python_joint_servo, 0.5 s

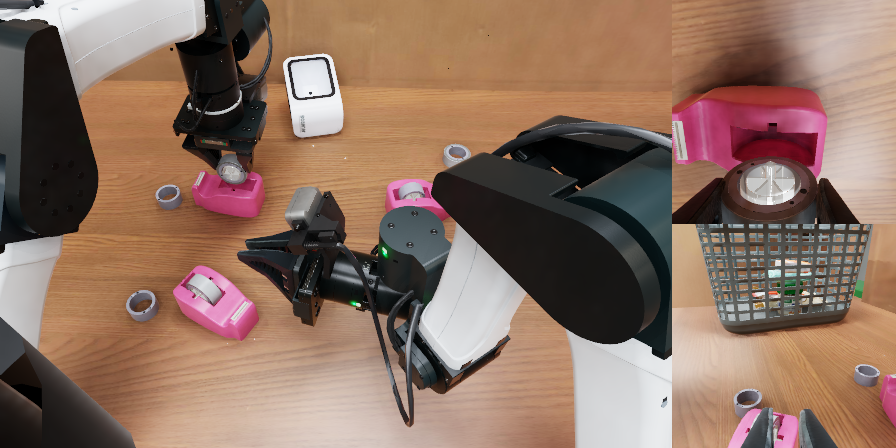R joints 34 117 28 86 -41 -1, 278 68 119, 27 96 -1, 96 -27 -2, 12. L joints -16 133 120 -74 -3 -10, 450 122 87, 7 2 -100, -13 -99 -3, 41. Camera -22 -31 545, 63 1 -78, 2 -100 0
right.servo_j([0.593, 2.046, 0.491, 1.494, -0.708, -0.015])
right.gripper.move(0.012)
left.servo_j([-0.279, 2.328, 2.099, -1.298, -0.044, -0.173])
left.gripper.move(0.041)

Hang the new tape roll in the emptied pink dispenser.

right.servo_j([0.593, 2.046, 0.491, 1.495, -0.709, -0.018])
left.servo_j([-0.268, 2.338, 2.096, -1.268, -0.024, -0.129])
left.gripper.move(0.035)
